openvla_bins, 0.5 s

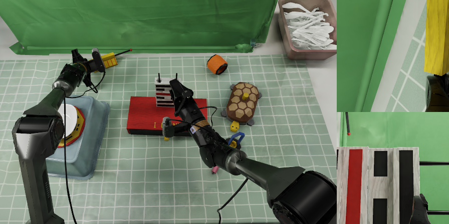R 17 -68 734, -45 -78 43, -3 -47 -88, 42. L -332 -189 1012, -10 -32 94, 29 89 34, 6. Camera 848, -2 -45 -89

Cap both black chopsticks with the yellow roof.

128 128 128 128 128 128 109 161 115 79 127 132 138 0
